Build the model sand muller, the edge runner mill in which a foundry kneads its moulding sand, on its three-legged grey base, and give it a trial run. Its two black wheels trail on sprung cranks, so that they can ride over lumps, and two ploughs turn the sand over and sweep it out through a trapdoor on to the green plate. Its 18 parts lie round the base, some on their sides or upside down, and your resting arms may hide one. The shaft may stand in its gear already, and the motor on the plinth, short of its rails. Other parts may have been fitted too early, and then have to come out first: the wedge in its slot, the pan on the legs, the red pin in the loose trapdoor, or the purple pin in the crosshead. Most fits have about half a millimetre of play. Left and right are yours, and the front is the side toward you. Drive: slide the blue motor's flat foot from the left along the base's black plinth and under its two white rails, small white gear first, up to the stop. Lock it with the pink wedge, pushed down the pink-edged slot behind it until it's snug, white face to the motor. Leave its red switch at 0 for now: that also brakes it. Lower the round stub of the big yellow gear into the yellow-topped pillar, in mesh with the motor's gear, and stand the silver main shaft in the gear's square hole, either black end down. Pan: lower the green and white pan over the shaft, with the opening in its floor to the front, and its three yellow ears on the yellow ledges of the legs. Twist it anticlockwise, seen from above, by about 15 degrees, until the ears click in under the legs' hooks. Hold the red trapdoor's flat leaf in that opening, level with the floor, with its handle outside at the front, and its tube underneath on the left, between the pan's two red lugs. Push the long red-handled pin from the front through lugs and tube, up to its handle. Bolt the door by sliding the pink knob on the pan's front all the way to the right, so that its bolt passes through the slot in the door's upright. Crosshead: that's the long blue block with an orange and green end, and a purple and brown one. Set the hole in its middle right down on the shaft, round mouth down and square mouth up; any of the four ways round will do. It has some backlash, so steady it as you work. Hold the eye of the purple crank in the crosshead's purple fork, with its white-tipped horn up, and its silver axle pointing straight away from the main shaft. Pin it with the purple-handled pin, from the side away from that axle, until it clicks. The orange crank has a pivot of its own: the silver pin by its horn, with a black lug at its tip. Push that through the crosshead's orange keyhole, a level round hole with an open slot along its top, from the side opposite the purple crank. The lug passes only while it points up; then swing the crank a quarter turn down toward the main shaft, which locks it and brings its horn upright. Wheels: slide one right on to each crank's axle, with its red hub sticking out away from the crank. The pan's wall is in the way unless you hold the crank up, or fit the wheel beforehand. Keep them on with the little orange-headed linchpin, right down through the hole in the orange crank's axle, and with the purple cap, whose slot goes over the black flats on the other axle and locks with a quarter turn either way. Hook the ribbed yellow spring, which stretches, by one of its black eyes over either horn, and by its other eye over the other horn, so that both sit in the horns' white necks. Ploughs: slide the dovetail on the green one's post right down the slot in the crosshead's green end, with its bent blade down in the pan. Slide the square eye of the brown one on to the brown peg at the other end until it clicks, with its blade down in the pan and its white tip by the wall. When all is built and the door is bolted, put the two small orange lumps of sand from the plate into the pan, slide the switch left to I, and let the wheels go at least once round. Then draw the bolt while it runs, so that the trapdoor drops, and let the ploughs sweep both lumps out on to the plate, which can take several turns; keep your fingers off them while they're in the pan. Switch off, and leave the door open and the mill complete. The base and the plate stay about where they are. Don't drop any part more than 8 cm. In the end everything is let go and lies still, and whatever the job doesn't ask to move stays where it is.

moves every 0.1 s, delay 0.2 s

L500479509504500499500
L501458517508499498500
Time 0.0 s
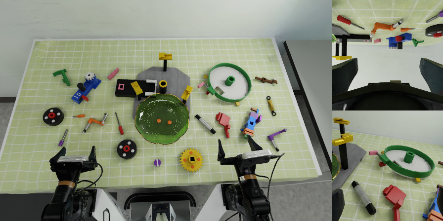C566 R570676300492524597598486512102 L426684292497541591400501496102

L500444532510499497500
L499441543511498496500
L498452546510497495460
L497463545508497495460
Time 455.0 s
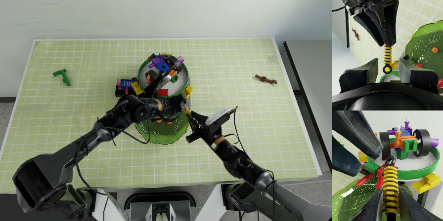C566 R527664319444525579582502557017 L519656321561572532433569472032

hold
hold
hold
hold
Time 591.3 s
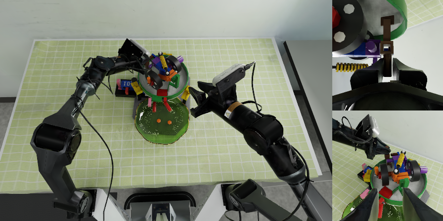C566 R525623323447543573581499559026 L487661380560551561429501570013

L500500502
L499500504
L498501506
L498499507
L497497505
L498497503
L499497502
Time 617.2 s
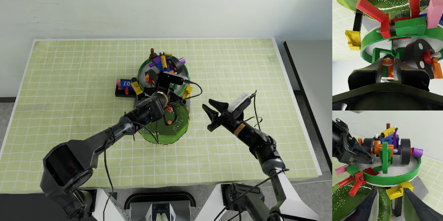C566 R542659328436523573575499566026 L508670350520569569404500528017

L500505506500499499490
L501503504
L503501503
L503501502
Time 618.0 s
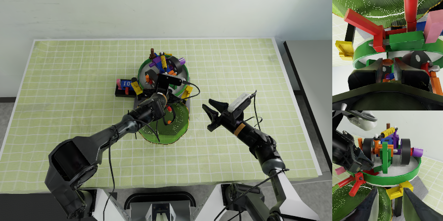C566 R542659328436523573575499566026 L506676351517571568403499526017

L504496501
L504494501
L504494501
L504494501
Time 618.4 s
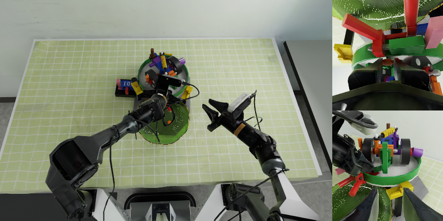C566 R542659328436523573575499566026 L506678352517571568403499526017

L504494501
L503495501
L502496501
L501496500
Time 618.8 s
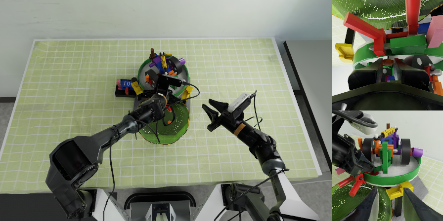C566 R542659328436523573575499566026 L506677352518571568404499526017

L500497500
L500497500
L500497500
L500498500
L500498500
L500498500
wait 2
L500499500500500500514
L500499500500500500509
L500499500500500500505
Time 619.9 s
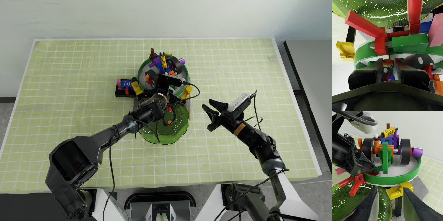C566 R542659328436523573575499566026 L507677352519570569404500527018

hold
hold
hold
hold
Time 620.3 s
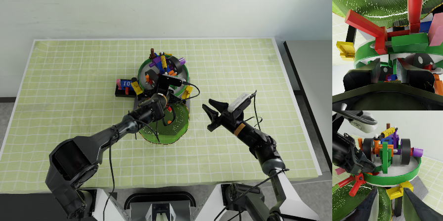C566 R542659328436523573575499566026 L507677352519570569404500527025

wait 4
R512495507503506499500 L498493492
R525489514506513498500 L495486484
R523489514506513498500 L495488485
R529487514507516497500 L494484481
R534484514508518496500 L493480478498500503500
R530487511507515496500 L493484481498500503500
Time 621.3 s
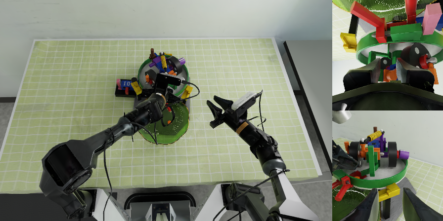C566 R548657332444521580581497558026 L506670349520568570404501526025

R533487509506516496500 L498483476496503503500
R537486508506518496500 L503481470494506502500
R532488506505516497500 L505484472494506502500
R536488504505518497500 L512496470492511501500
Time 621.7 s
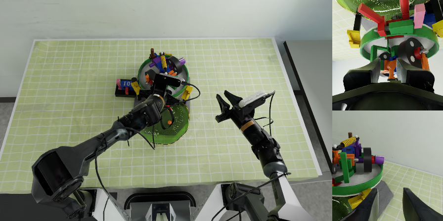C566 R557653336458517589590491543026 L505663343519570569404500528025

R540488502504520496500 L517509468491514501500
R534491501503516497500 L516512473492513501500
R536494498501517497500 L519517471492515500510
R540493495501519498500 L522520469492517498510
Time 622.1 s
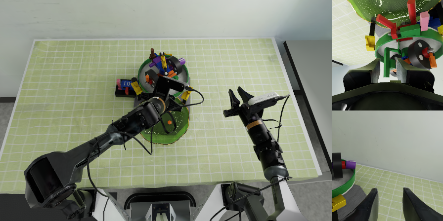C566 R568649338477513596596487525026 L508660334527575561408502538025

R534494495501516498500 L520517474494514498505
R536496491500517499500 L523518472494515496500
R539497488499519499500 L525519470493516494500
R532498489498516499500 L521516475495514495500
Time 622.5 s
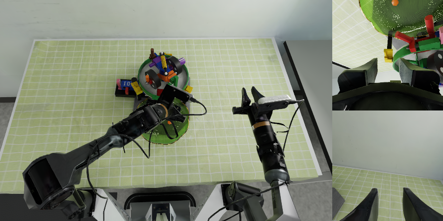C566 R579648338495512599599485507026 L514665326537579549415507552035

R533503485496517500500 L523517473496515492500
R536505481496518501500 L526519471496515490500
R529503483496515501500 L522516476497512491500
R528508479495515503500 L519517481499509490500
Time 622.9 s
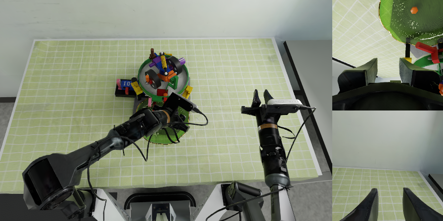C566 R591647335513515598598485489026 L521670318549578538425516564035

R529512475493517505500 L518521485501507489500
R522511479494513505500 L513518490501505491500
R517517475492513508500 L504524499504500494500
R515521469490513511500 L496532506506495496500
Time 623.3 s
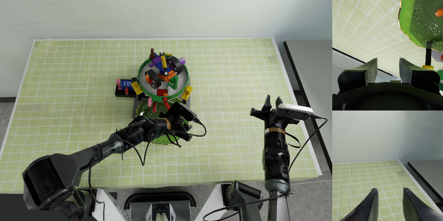C566 R601649329530520593595488472026 L527674312562572531436525572035

R511517476492510508500 L494529506505495498500
R502518479493506509500 L486532509505493503500
R495517480494503511500 L480534512504491506500
R491520478493502513500 L474539514505489508500
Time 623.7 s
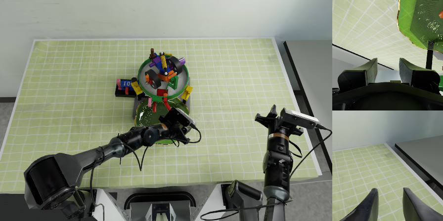C566 R606654322539532586592493461026 L527680314566565537435524572035

R493517484494501510500 L470542514504489510500
R495511491496499506500 L469541511503490511500
R497505496 L472536509503492511500
R497503497 L476531508502493510500
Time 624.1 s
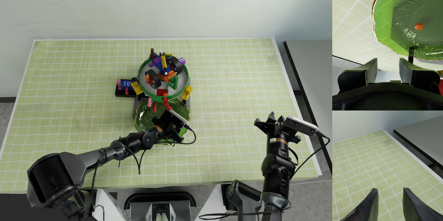C566 R604658316538541583590502457026 L519689318556567548426515566035

R498502498 L482528508501494508500
R498502498 L488526508500495506500
R498502498 L491525507500496505500
R498502498 L493522506500497504500
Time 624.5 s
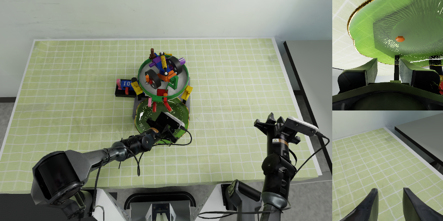C566 R604659316537542583591502458026 L513696321547570554421506561035

R499502499 L494519505500498504500
R500502499 L494518505499498504500
L494517505499498503500
L495516505500498503500
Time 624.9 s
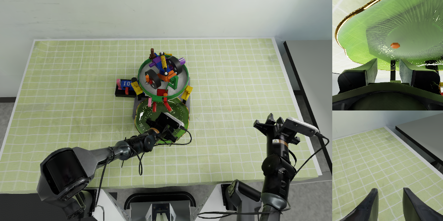C566 R603659316536542583591502459026 L512700323544571556420504559035

L496514505500498502500
L497511504
L497509502
L498508501
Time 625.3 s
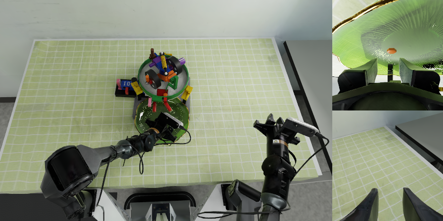C566 R604659315536543583591502459026 L511703324542571556419502558035

L498507501
L498507501
L498507501
L498506501
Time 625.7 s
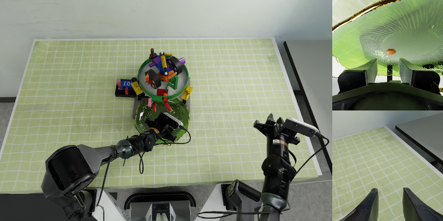C566 R604659315536543583591502459026 L511703324542572556419502558035

L499504500
L499502500
hold
hold
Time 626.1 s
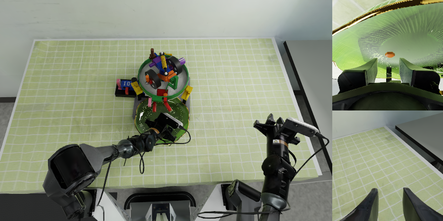C566 R604659315536543583591502459026 L510705324541572556418502558035

L502506505
L504509508
L505508509
L506505509
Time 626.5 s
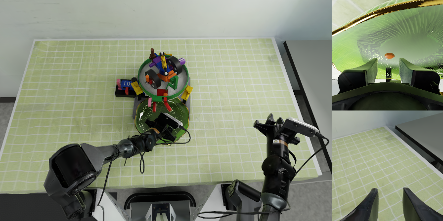C566 R604659315536543583591502459026 L510706325541572556418501558035

L507503509
L507503508
L506503507
L505504505
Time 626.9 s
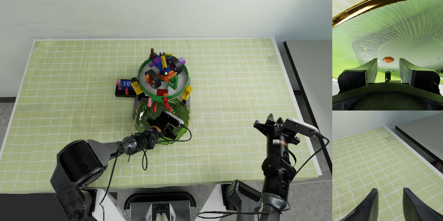C566 R604659315536543583591502459026 L512709328540573556418501557035

L503505504501499500500
L503505503
L502502502
L501501501
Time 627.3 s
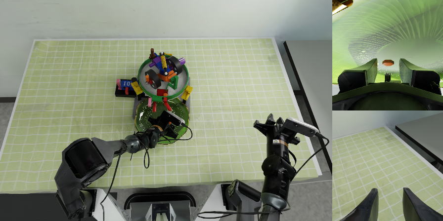C566 R604659315536543583591502459026 L513711329540572556418501557035

hold
hold
hold
L501502499
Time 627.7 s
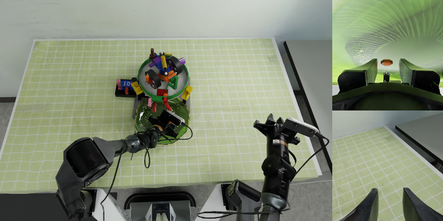C566 R604659315536543583591502459026 L513711330540572557417501556035

hold
hold
hold
hold
L501501499499501500465
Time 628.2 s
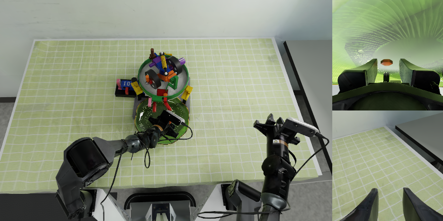C566 R604659315536543583591502459026 L513711330540572557417501556035

L501501499499501500465
L500501499499500500481
L499501499499500500483
L499501499499500500483
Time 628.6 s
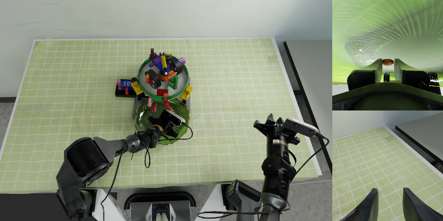C566 R604659315536543583591502459026 L513711331540571558417501557018

L500501499499500501483
hold
hold
hold
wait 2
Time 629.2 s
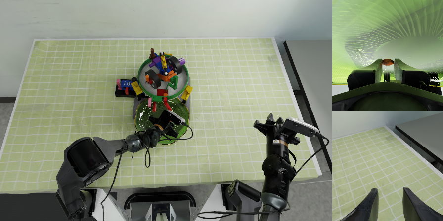C566 R604659315536543583591502459026 L513711331540572557418500557018

L498488492
L497475485
L505462478499504497490
L515452478500506492490
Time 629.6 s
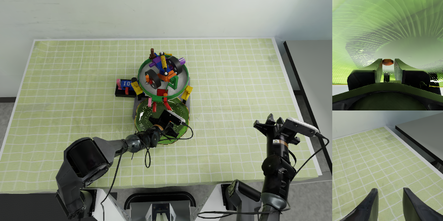C566 R604659315536543583591502459026 L513710329539573556417500556018

L531449482498509486490
L544450486496512483490
L550451488493513483490
L550451488492514485490
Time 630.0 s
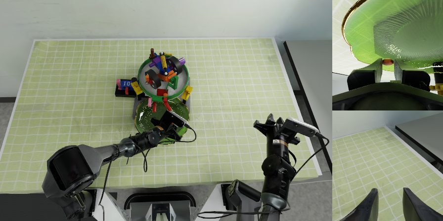C566 R604659315536543583591502459026 L519699323549571551422509562018

L536459492491511492490
L523469497491508499490
L503481509492500508490
L491487519494495513490
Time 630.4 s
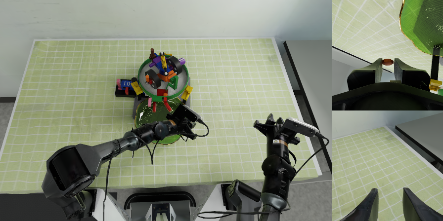C566 R604659315536543583591502459026 L535685318566567534435528571018

L480488530498487514490
L474487537501483514490
L480489529503486510490
L479487530505485508490
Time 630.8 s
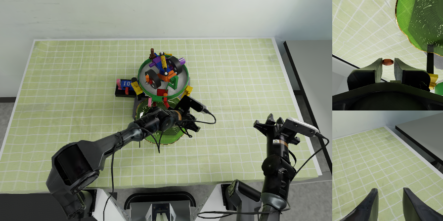C566 R604659315536543583591502459026 L533682323554578531428523566018

L477484533506484507490
L481485529506486505490
L480481531508485504490
L478479533509483504490
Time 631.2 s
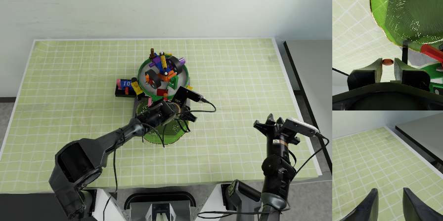C566 R604659315536543583591502459026 L525680332538583541416513553018

L482481528508485502490
L480478530509484501490
L478477531511483501490
L481479527510486501490
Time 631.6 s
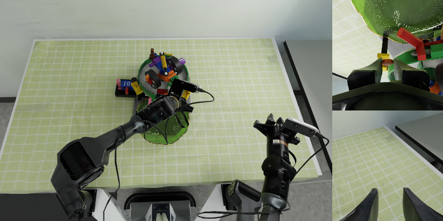C566 R604659315536543583591502459026 L519676340526582551408505539018

L482482526510486500490
L483486524510487499490
L487489520509490498490
L491496515508493498490
